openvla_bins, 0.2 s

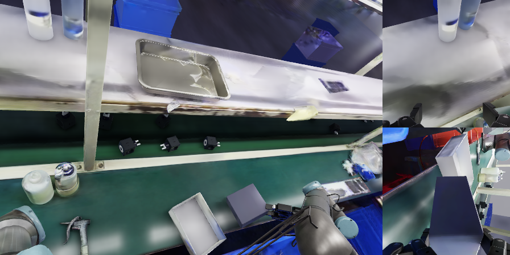R 337 373 985, -96 -13 24, -10 -63 -77, 72. L -464 -186 425, -27 14 95, 93 28 23, 88. Camera 949, 38 -56 -74

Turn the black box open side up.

133 106 117 132 164 78 94 128 128 128 128 128 128 255
